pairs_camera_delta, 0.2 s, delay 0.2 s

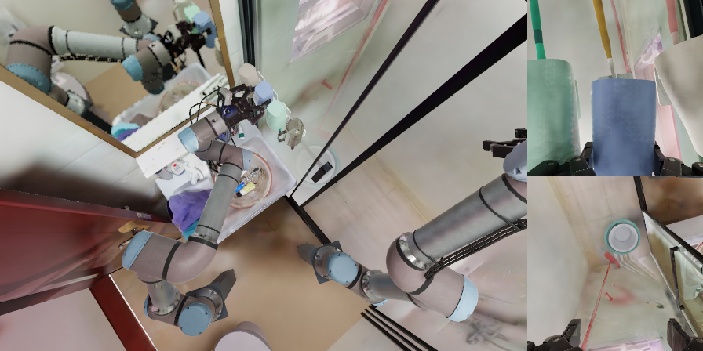R 582 -91 651, -16 -24 96, -94 32 -8, 87. L -2 -282 911, 80 -57 19, -58 -81 2, 59. Camera 1459, 0 -21 -98

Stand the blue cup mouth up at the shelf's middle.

R: grip=+1 | L: position x=-34 y=+14 z=-55 rotation rx=+1.5 ry=-4.2 rz=+0.4 grip=-40
